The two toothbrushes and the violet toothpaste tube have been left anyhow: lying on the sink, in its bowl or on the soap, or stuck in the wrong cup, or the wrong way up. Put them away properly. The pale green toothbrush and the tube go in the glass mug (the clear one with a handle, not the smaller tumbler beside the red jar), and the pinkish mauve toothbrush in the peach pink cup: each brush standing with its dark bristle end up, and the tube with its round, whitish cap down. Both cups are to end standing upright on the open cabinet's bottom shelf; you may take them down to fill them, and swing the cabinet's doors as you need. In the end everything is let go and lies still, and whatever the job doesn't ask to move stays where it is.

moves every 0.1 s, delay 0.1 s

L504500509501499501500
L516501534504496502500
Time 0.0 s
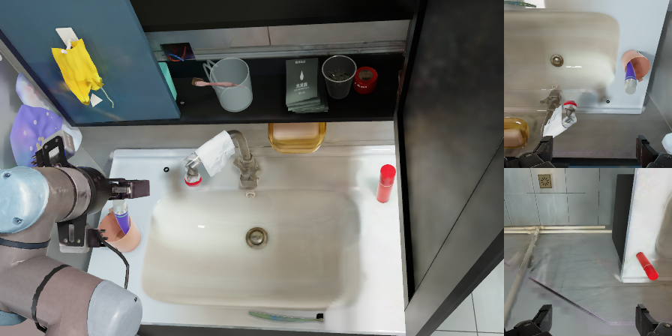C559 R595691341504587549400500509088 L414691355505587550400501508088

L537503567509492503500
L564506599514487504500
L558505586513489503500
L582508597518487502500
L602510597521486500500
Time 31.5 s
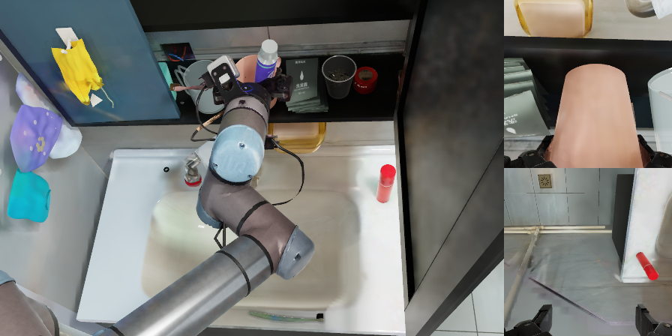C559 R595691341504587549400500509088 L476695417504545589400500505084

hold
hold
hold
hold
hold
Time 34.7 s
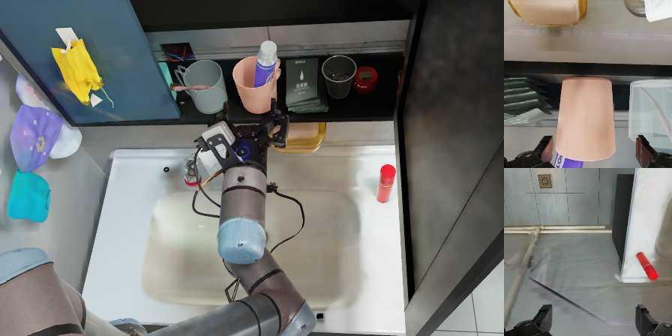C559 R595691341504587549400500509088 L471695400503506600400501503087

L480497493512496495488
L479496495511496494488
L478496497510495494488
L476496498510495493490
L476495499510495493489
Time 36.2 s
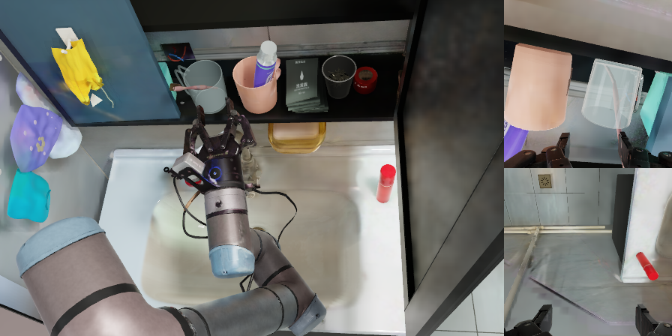C559 R595691341504587549400500509088 L454691397489479597402519493055

L488497500505498496495
L489497500505498497494
L490497500504498497495
L491498500504498497495
L491498499503498498495
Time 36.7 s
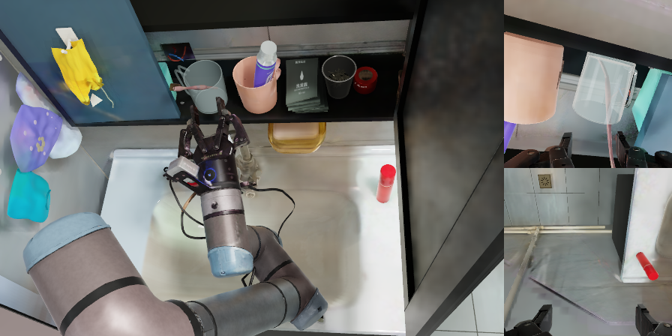C559 R595691341504587549400500509088 L451690397486474596403523492046

L492498499503498498500
L492498499503498498500
L494499500503499498500
L494499500502499498495
L495499500502499498495
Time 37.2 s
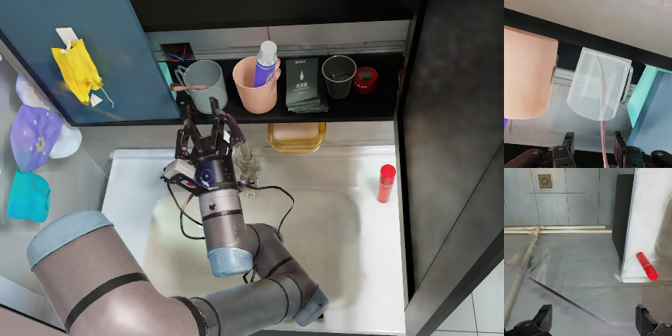C559 R595691341504587549400500509088 L449690397484472595404525491045

L495499500502499499495
L495498500
L495499500502499499500
L495498500
L496499500502499499500
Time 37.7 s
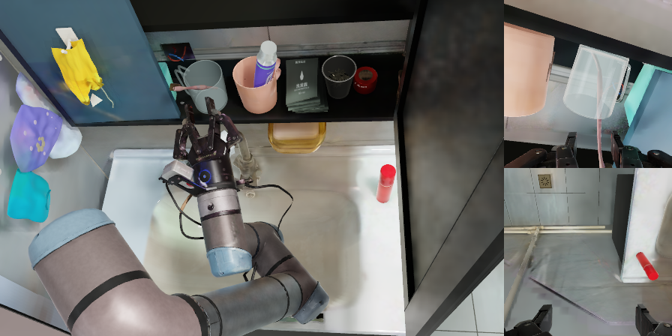C559 R595691341504587549400500509088 L447689397483471594404527491040

L496499500
L496499500502499498500
L495499500
L495499500
L496499500
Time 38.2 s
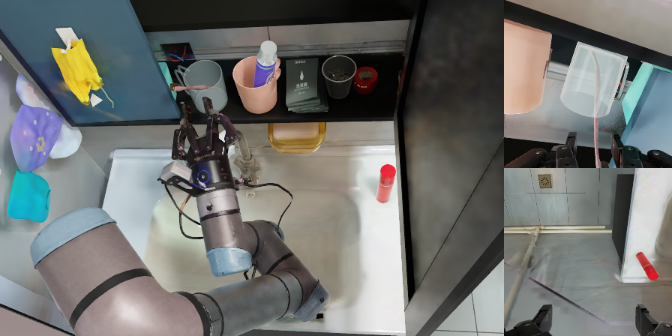C559 R595691341504587549400500509088 L446689397482469593404528490040

L497499500
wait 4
L500499502
L499498504
L499497507501500500492
L499496510501500500492
L499496511501500500492
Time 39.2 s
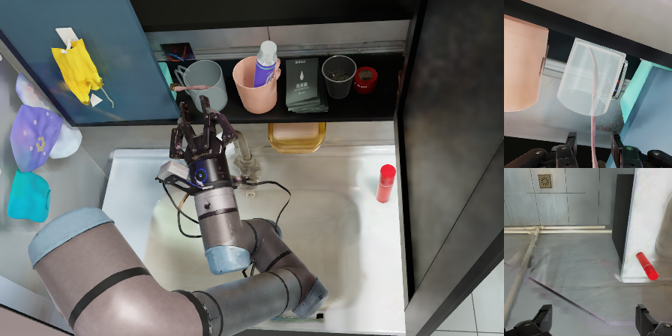C559 R595691341504587549400500509088 L445688398481468593405529491037

L499498509
L499498509500500500495
L499498509
L499498509
L499498509
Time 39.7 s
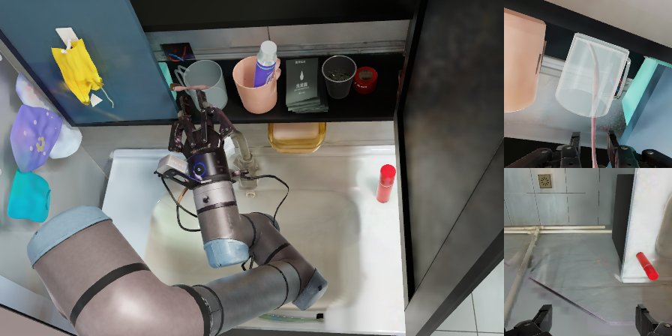C559 R595691341504587549400500509088 L444687401481468593405529491029

L500499508
L500499507
L500499507
L500499506
L500499506
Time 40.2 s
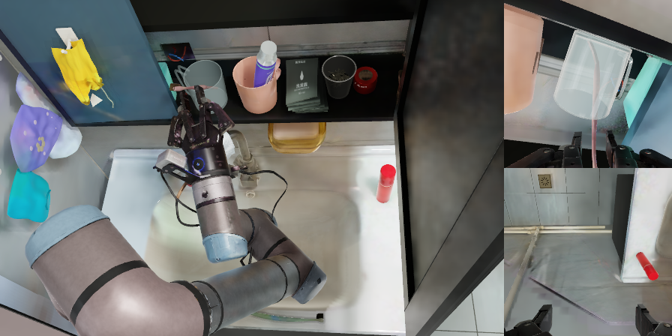C559 R595691341504587549400500509088 L444687403481468593405529491029

L500499506
L500499506
L500499505
L500500505
L500500504
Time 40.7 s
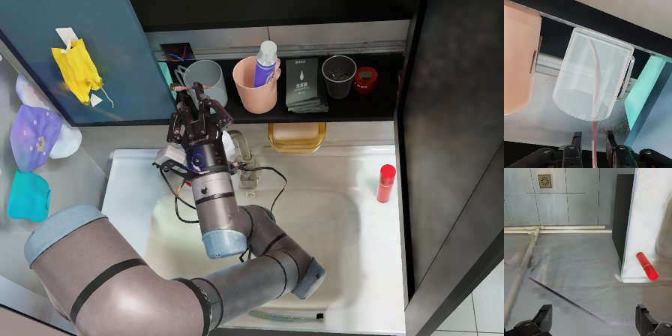C559 R595691341504587549400500509088 L444686404481468593405529491029

L500500504
L500500504
L500500505
L500499505
L500499505
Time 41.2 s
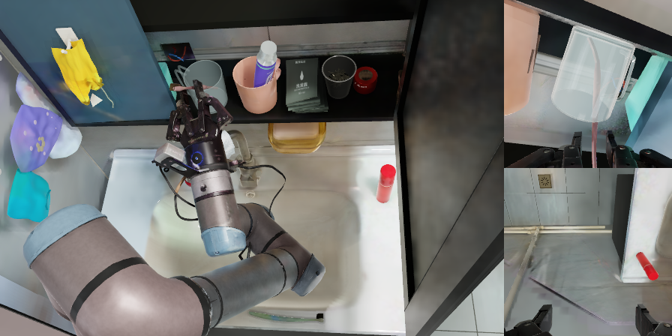C559 R595691341504587549400500509088 L443686406481468593405529491029

L500499505
L500500504
L501500503
L501501502
L501501501500500500471
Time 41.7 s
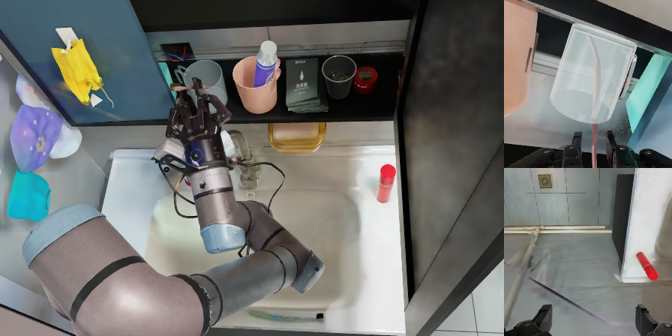C559 R595691341504587549400500509088 L443685407481468593405529491029

L501501501500500500471
L501501500500500500471
L500500500
L500500500500500500485
L500500500500500500494
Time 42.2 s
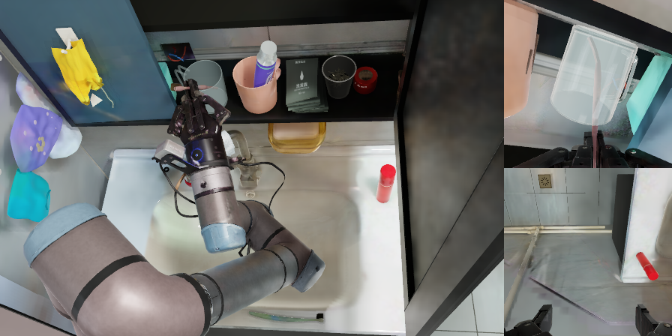C559 R595691341504587549400500509088 L443686407481468593405529491006

L500500500500500500494
L500500500500500500494
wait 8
L501497499499501503494
L502494498499503505494
L504489497499506509494
L505485496499508512494
L506481495499510515494
L507480495498511517494
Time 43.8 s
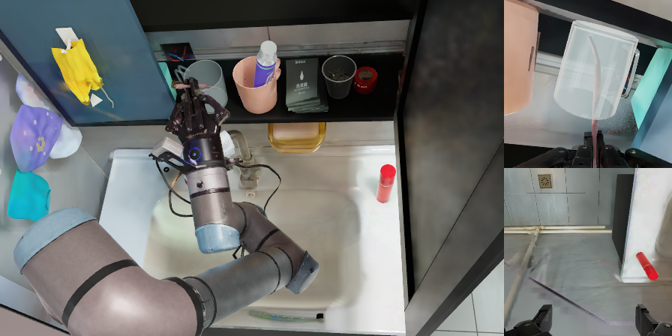C559 R595691341504587549400500509088 L445683406488468594402522495006

L507479494498511518494
L507478494498511518494
L508478494498510516494
L508478495497509515494
L508478495497506512494
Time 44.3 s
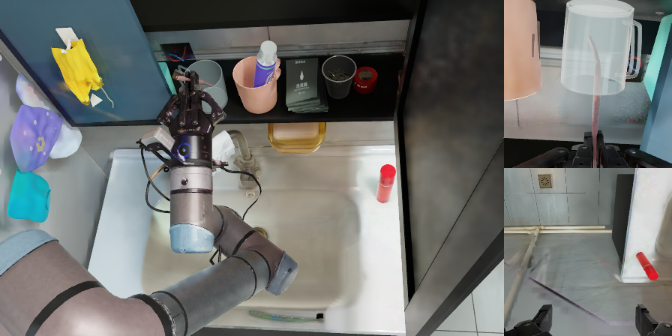C559 R595691341504587549400500509088 L447676405506469595400503507006

L508478496496504510494
L508479497496502508494
L508478497495501506494
L508478498495500505494
L509477498495500504494
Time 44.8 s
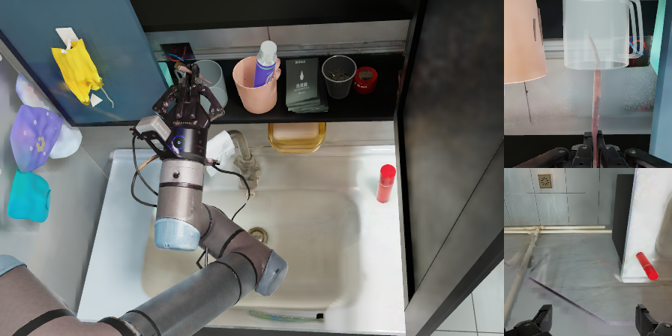C559 R595691341504587549400500509088 L450670404511475596401495509006

L509477498495499504494
L509477498495499504494
L509477497495499504494
L509477497495499504494
L509478497496500504494
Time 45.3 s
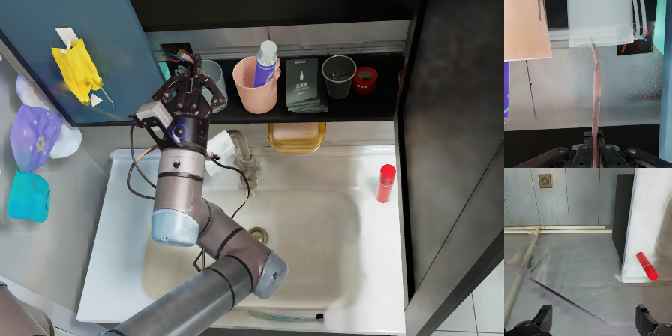C559 R595691341504587549400500509088 L452664403511480597401491509006

L510479497496500503494
L512481497497502501494
L514484497498503499494
L515488496499505498494
L515491496500505496494
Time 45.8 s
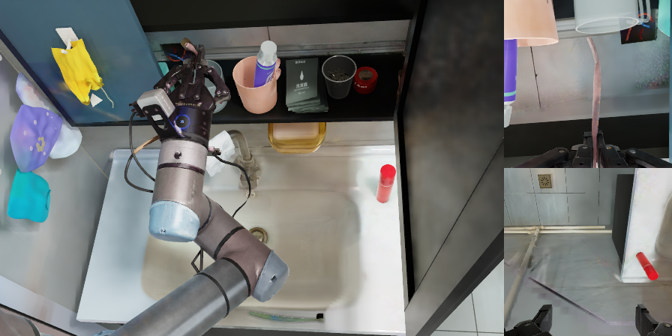C559 R595691341504587549400500509088 L455658403512483598401490511006

L514494496501506496494
L513496497501505496494
L512497497502505496494
L511498497502505496494
L510498498502505496494
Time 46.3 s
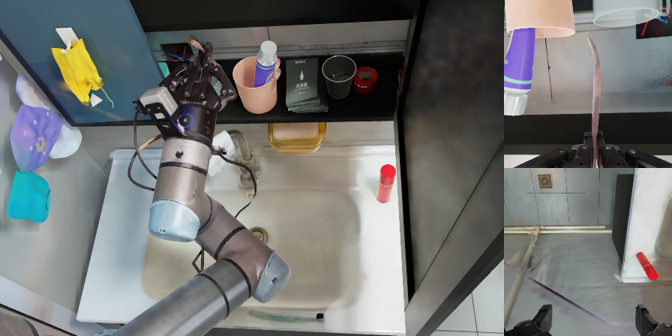C559 R595691341504587549400500509088 L459657402517481597402494516006

L509499498501504497494
L508499498501504497494
L507499498501503497494
L506500499501503498494
L506500499501503498494
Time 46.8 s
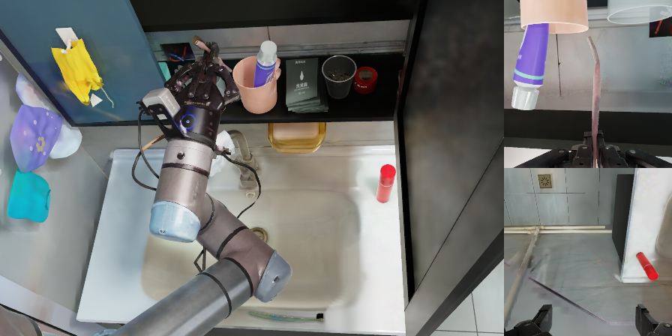C559 R595691341504587549400500509088 L461656401520480596402497520006

L506500499500503498494
L505500499
L504500499500502498494
L504500499
L504500499501502498494
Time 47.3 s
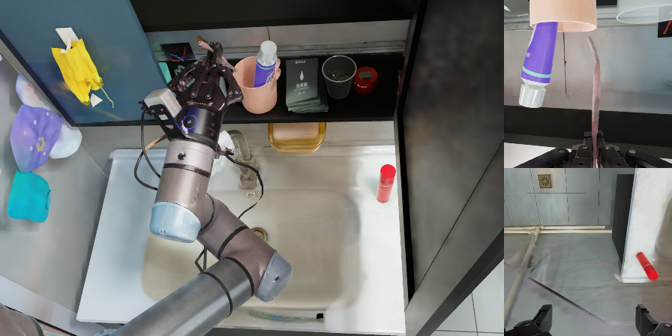C559 R595691341504587549400500509088 L463656401522479595402499522006

L505500499
L505500499501502498494
L505500499501502498494
L505500499501502498494
L505499499500503498494
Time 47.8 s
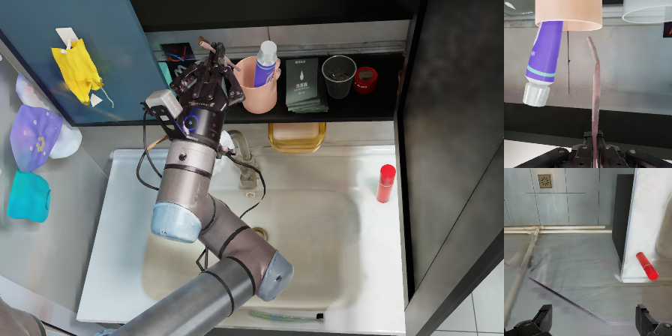C559 R595691341504587549400500509088 L464656401523478595403500524006

L504499499
L503499499
hold
hold
hold
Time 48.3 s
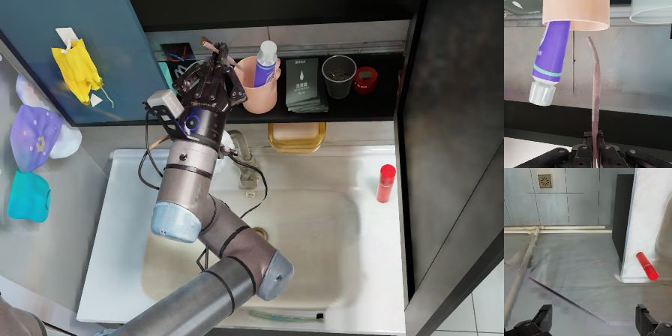C559 R595691341504587549400500509088 L465656400525478594403501526006

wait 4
L501503501500500502494
L502505503
L505509505499502505494
L507514507498503507494
L508517509496504509494
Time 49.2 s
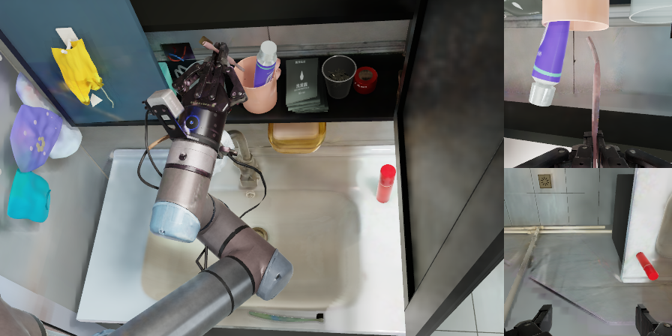C559 R595691341504587549400500509088 L466657401526478594404499527006

L509519510496504510494
L509521511495504511494
L509522511494505511494
L508522511493505510494
L508522511492505509494
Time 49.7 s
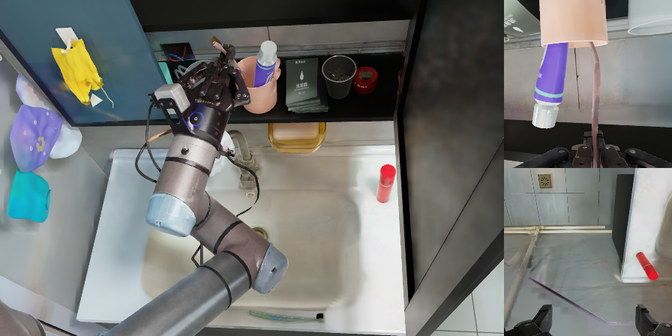C559 R595691341504587549400500509088 L468663404532486594405491531006

L507521511492506509494
L507521511492506509494
L506520512491506508494
L505520511491506507494
L504516509492504505494
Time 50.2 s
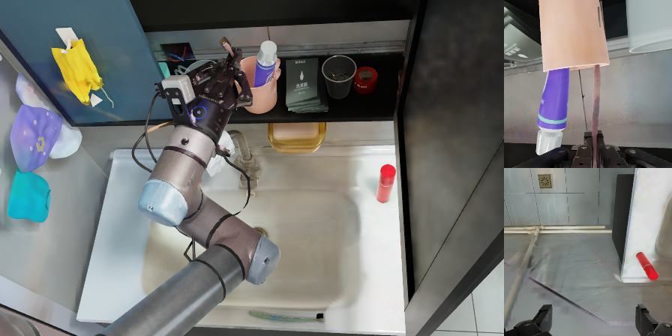C559 R595691341504587549400500509088 L470669407539497592409485538006

L503515509491504504494
L503514509491503503494
L502512509491503503494
L501511509490503502494
L501510509489503501494
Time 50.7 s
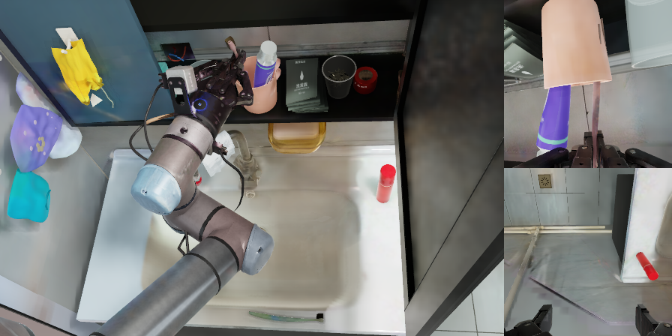C559 R595691341504587549400500509088 L471673410542507590411486543006

L500510508489502500494
L500509508489502500494
L500508507490502500494
L500507507490502500494
L500506506491501499494
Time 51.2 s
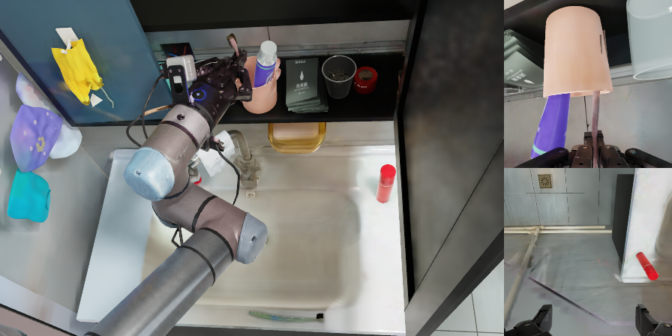C559 R595691341504587549400500509088 L471676412544517588412490546006

L499506506492501499494
L499505505492501499494
L499505504493501500494
L500504504494501500494
L500504503495501500494
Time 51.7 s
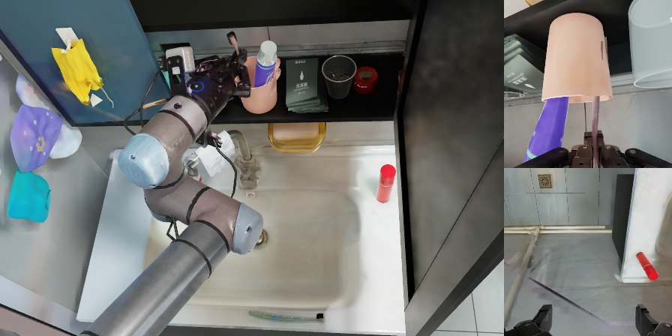C559 R595691341504587549400500509088 L471677414545524586412495548006

L500503503495501500494
L500503503496501500494
L500504503496501500494
L500504503496500499494
L500504504495500499494
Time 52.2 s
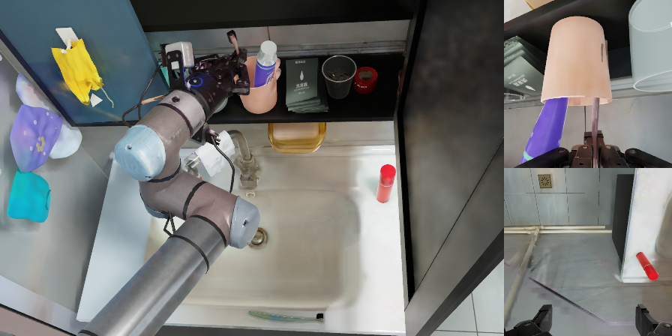C559 R595691341504587549400500509088 L471678415546528584413497549006

L500505504495500499494
L500504504495501500494
L500504504495501500494
L500504504495501500494
L500504503496501500494
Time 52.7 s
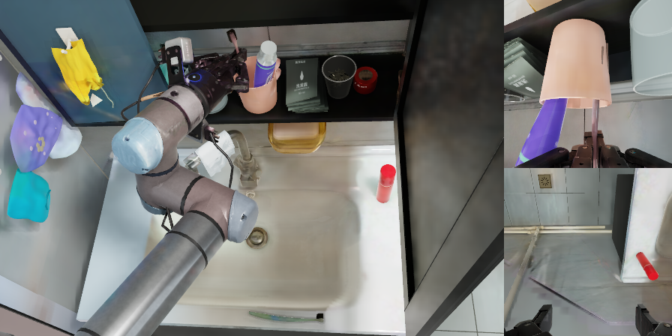C559 R595691341504587549400500509088 L471679416546532583413500549006

L501504502
L501503502
L501503501499500500522
L501502501499500500522
L500502501499500500522
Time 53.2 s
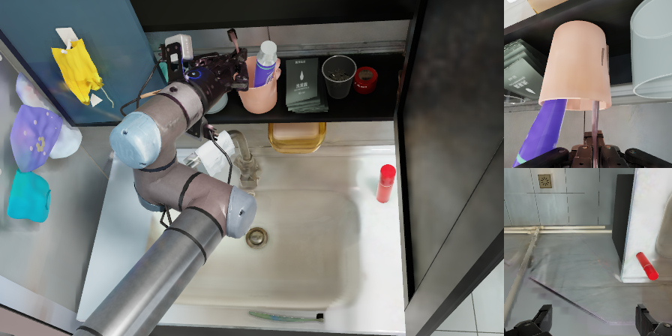C559 R595691341504587549400500509088 L471680416547534582413501550011

L500501501500500500522
L500501500500500500512
hold
hold
hold
